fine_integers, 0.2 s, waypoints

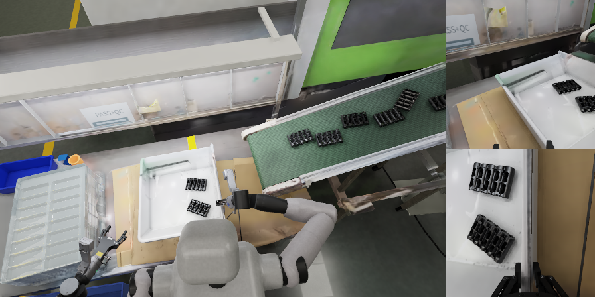R 356 -34 137, 29 31 -90, 6 -95 -31, 16. L 247 430 207, 87 -33 -37, -37 -93 -4, 70. Camera -98 -19 1334, 54 -4 -84, -9 -100 -1
35550,-3447,13676,-27905,-135,-4277,1621,24670,42996,20682,24031,-4941,16496,6978

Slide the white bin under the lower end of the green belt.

35346,-4612,13719,-27969,-145,-4283,0,24667,42995,20682,24020,-4959,16474,7040
